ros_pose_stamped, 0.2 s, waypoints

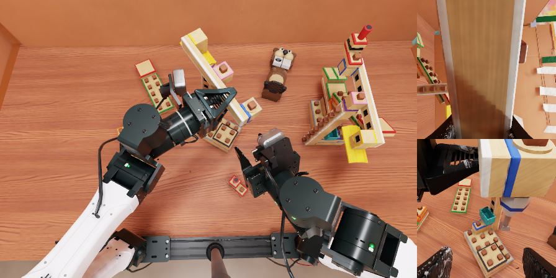R 213 -58 323, 83 41 -37, 46 -88 7, 51. L 303 -14 369, 53 -85 2, -7 -2 100, 31. Camera 60 34 796, 34 -1 -94, -3 -100 0
right_pose: {position: {x: 0.2134, y: -0.0580, z: 0.3229}, orientation: {x: -0.800, y: -0.215, z: -0.550, w: 0.106}}
right_gripper: {position: 0.0509}
left_pose: {position: {x: 0.3035, y: -0.0136, z: 0.3690}, orientation: {x: 0.679, y: 0.170, z: 0.218, w: 0.680}}
left_gripper: {position: 0.0309}

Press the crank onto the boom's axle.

right_pose: {position: {x: 0.1949, y: -0.0630, z: 0.2358}, orientation: {x: -0.844, y: -0.322, z: -0.422, w: 0.084}}
right_gripper: {position: 0.0515}
left_pose: {position: {x: 0.2974, y: -0.0003, z: 0.2702}, orientation: {x: 0.664, y: 0.230, z: 0.239, w: 0.670}}
left_gripper: {position: 0.0000}
